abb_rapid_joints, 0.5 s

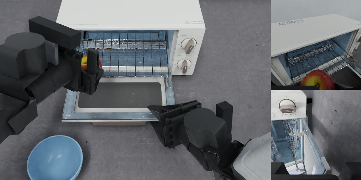R joints 45 100 20 54 21 102, 295 -38 49, 85 33 -41, -40 -11 -91, 39. L joints -25 79 42 19 5 2, 374 112 143, 82 -48 -32, -50 -86 -1, 65. Camera -26 17 594, 59 -3 -81, -4 -100 0
T_ROB_R: MoveAbsJ [44.7,100.1,19.9,53.9,21.1,102.3], vmax, fine, tool0;
T_ROB_R: g_MoveTo 39.1;
T_ROB_L: MoveAbsJ [-24.8,79.4,41.8,18.8,5.0,2.1], vmax, fine, tool0;
T_ROB_L: g_MoveTo 65.2;

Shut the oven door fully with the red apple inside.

T_ROB_R: MoveAbsJ [44.2,100.6,20.4,53.2,22.0,101.6], vmax, fine, tool0;
T_ROB_R: g_MoveTo 40.5;
T_ROB_L: MoveAbsJ [-27.5,90.4,48.7,23.1,-4.5,-1.3], vmax, fine, tool0;
T_ROB_L: g_MoveTo 55.0;
